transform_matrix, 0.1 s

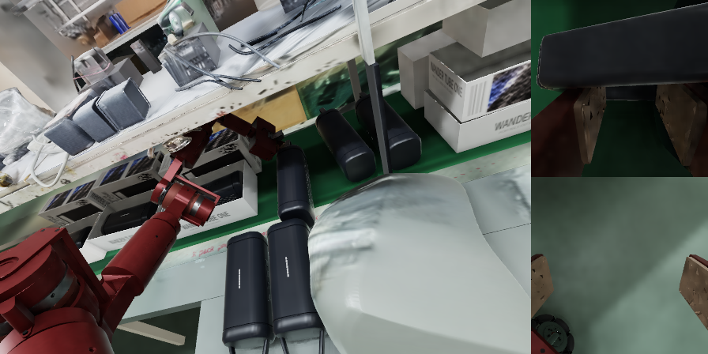R 447 -409 -231, 36 0 -93, 2 -100 0, 74. L 731 599 79, 34 -41 -85, -77 -63 0, 27. Base. Head 46 56. Camera 341 46 628, 32 68 -66, 59 -69 -42
right matrix: 0.932 0.016 0.362 0.447 0.015 -1.000 0.004 -0.409 0.362 0.002 -0.932 -0.231; gripper: 0.074
left matrix: 0.535 -0.774 0.339 0.731 -0.658 -0.634 -0.407 0.599 0.530 -0.005 -0.848 0.079; gripper: 0.027
base: 0.000 0.000 0.000
head: 0.802 0.979

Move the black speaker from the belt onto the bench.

left matrix: 0.525 -0.774 0.354 0.734 -0.656 -0.633 -0.411 0.602 0.543 -0.016 -0.840 0.084; gripper: 0.068
head: 0.802 0.978
